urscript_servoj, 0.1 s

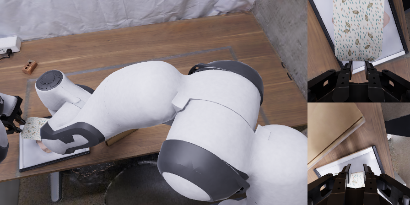R joints 47 27 3 -111 1 141 112, 409 236 108, 1 6 -100, -95 31 1, 24. L joints 13 15 12 -131 -10 143 95, 477 459 107, -1 -7 -100, -95 31 -1, 24. Camera 32 27 897, 48 -10 -87, -21 -98 0
servoj([0.8229, 0.4785, 0.0500, -1.9390, 0.0135, 2.4673, 1.9503]) # right
rq_move(184) # right
servoj([0.2201, 0.2588, 0.2108, -2.2890, -0.1767, 2.4955, 1.6645]) # left
rq_move(183) # left

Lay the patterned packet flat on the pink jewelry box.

servoj([0.8420, 0.5254, 0.0529, -1.8748, 0.0086, 2.4807, 1.9811]) # right
servoj([0.2312, 0.2782, 0.2038, -2.2768, -0.1979, 2.4769, 1.6883]) # left
rq_move(182) # left
